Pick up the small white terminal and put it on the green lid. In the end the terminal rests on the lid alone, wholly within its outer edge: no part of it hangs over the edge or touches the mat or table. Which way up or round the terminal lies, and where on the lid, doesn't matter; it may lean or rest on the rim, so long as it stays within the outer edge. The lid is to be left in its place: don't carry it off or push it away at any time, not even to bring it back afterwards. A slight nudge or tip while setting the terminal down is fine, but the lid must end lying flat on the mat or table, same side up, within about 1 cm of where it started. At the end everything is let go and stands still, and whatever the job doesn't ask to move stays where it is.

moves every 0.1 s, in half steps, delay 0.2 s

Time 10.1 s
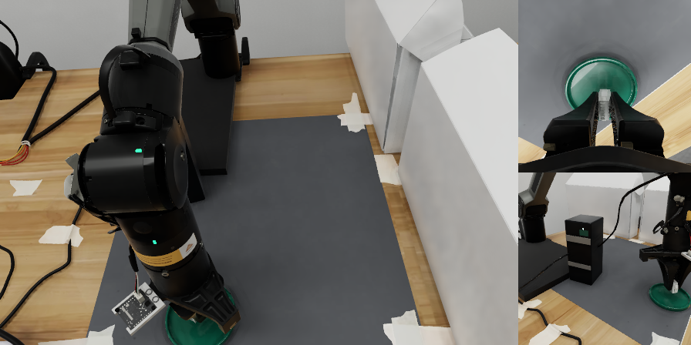C550 R474607290500600492572494431012

hold
hold
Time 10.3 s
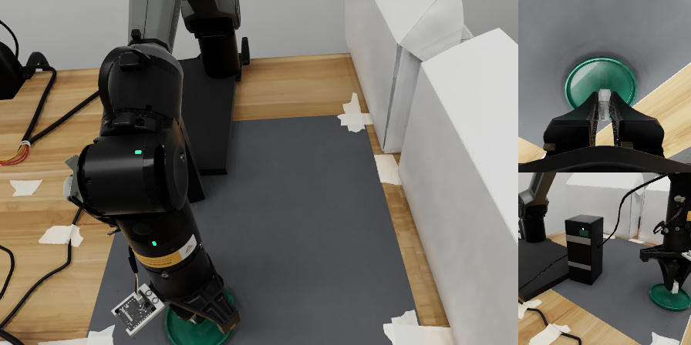C550 R474607289500600492572494431012

hold
R497506500
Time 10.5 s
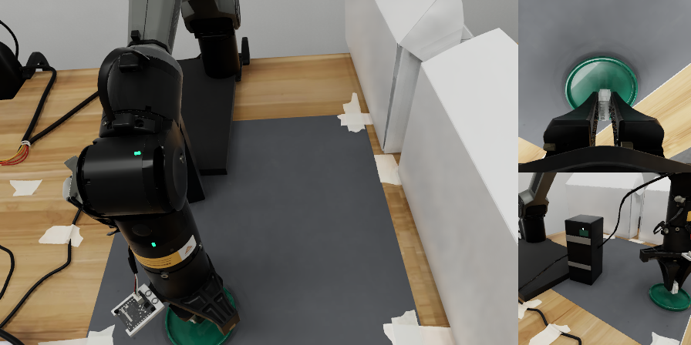C550 R474607289500600493572495431012

R497512500503500500490
R497516500
R500518500504500501490
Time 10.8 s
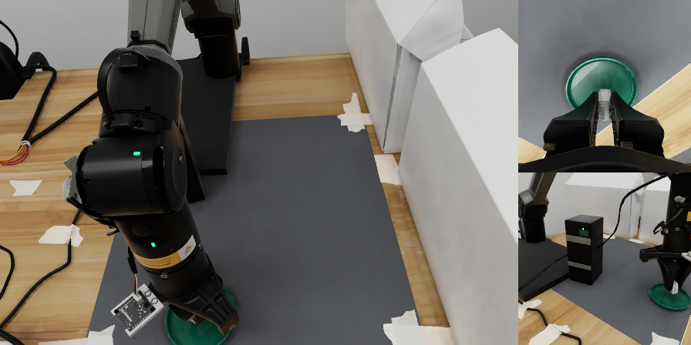C550 R473607290500600493572495431012

R500516500
R500512500
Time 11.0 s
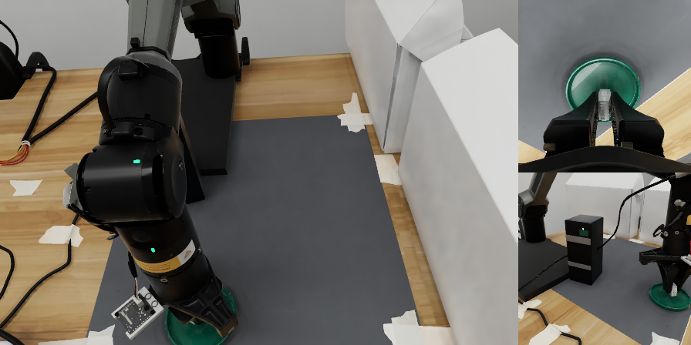C550 R473609290500600494572495431012

R502512501
R503512500
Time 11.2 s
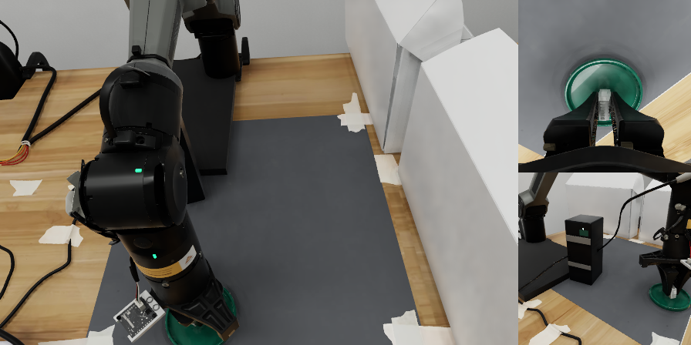C550 R473610290500600495572496431012

R501514498
R502518501
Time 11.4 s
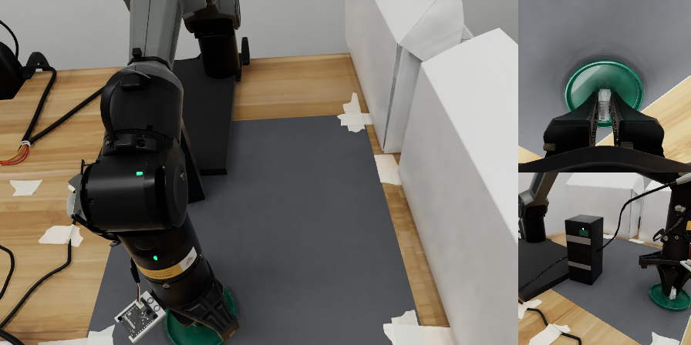C550 R473610290500600495572496431012

R502514501
R502514501
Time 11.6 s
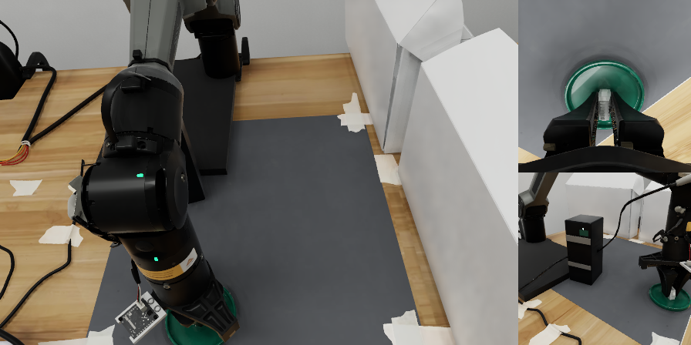C550 R473611290500600495572497431012

R502514501
R502514501
R502514501
R502514501
R500500500
hold
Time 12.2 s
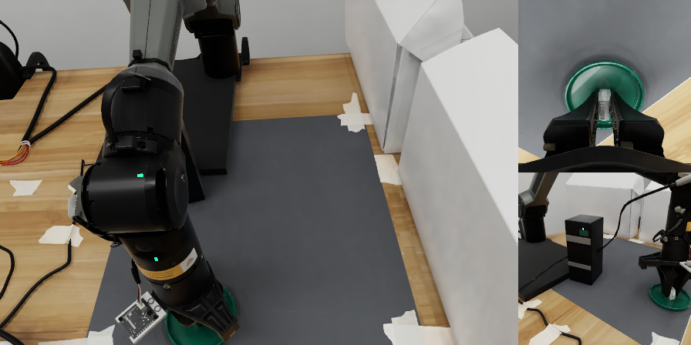C550 R473611290500600495572496431012

hold
hold
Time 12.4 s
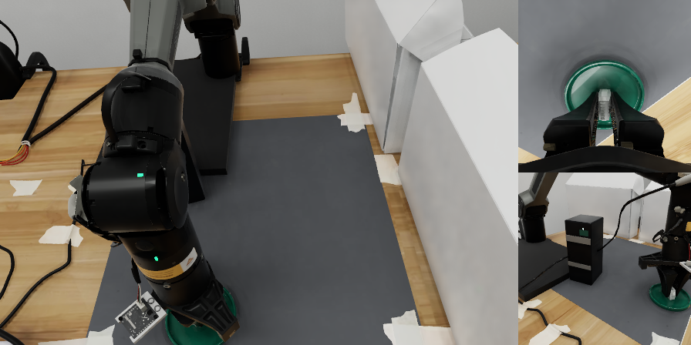C550 R473611290500600495572496431012

R500502500500500500516
R500502500500500500516
R500502500500500500513
hold
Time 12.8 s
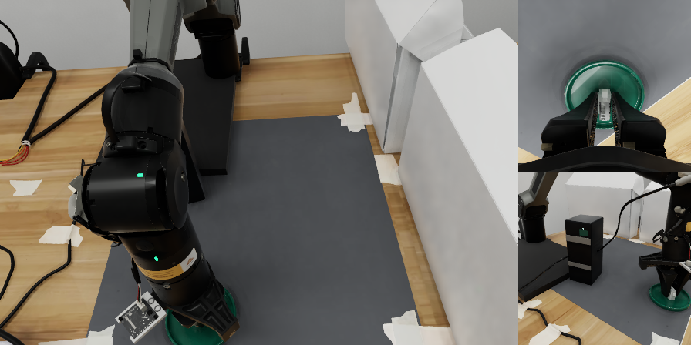C550 R473611290500600495572497431020

R500496500
hold
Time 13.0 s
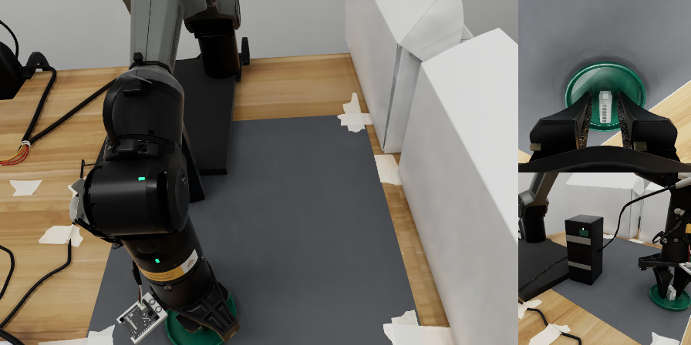C550 R473612290500600496572497431027

hold
R501480498497500500500
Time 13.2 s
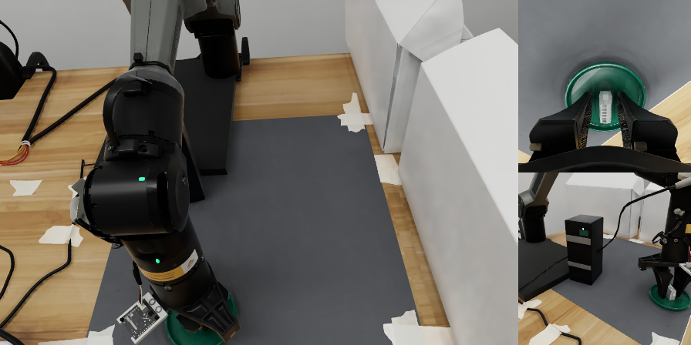C550 R473612290500600496572497431027

R500464497494500501500
R500434500490500500500
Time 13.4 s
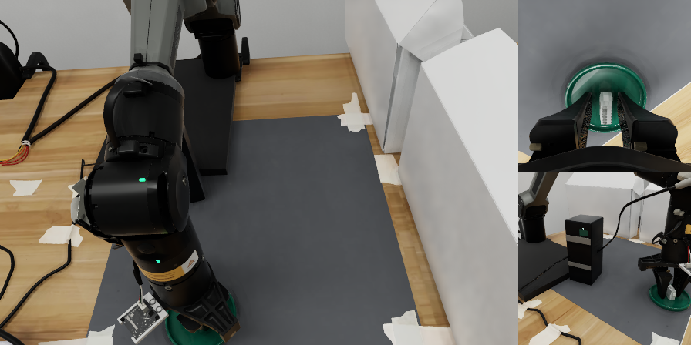C550 R473612290500600496572497431027

R501410506486500499500
R499406514486500499500
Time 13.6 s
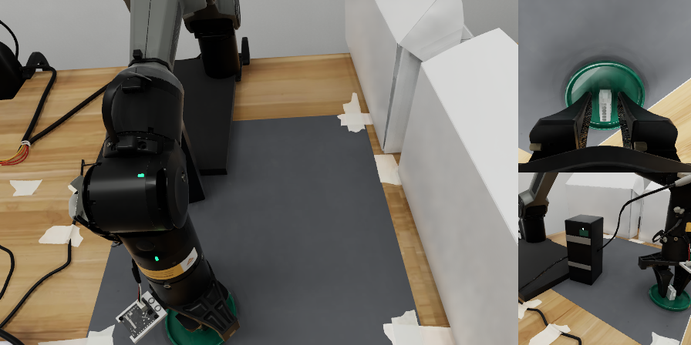C550 R473610290500600494572496431027

R500412520487500500500
R499444517493500500500
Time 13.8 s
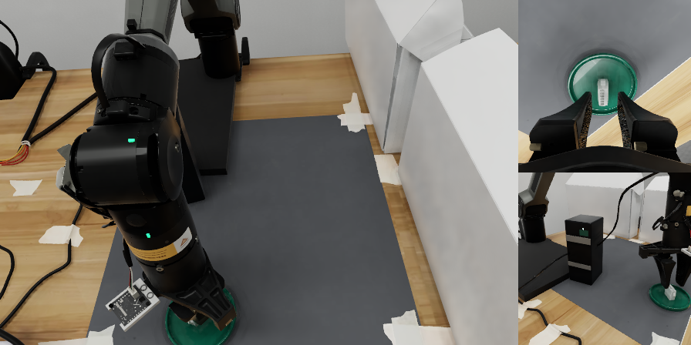C550 R473603290500600490572493431027

R499470512
R500488507
